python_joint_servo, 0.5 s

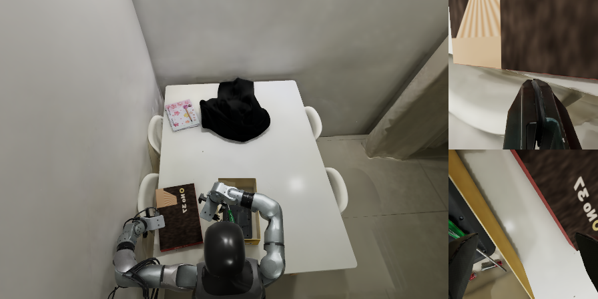R joints -110 -28 75 13 10 3 77, 279 62 148, 0 24 -97, 44 87 22, 81. L joints -15 101 -37 12 -25 -22 -29, 267 316 55, 51 -25 -82, -86 -14 -49, 0. Camera -94 23 1164, 54 -3 -84, -4 -100 1
right.servo_j([-1.922, -0.490, 1.312, 0.235, 0.183, 0.057, 1.344])
right.gripper.move(0.081)
left.servo_j([-0.264, 1.758, -0.638, 0.207, -0.432, -0.391, -0.500])
left.gripper.move(0.000)

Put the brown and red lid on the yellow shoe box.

right.servo_j([-1.900, -0.228, 1.314, 0.537, 0.304, 0.402, 1.270])
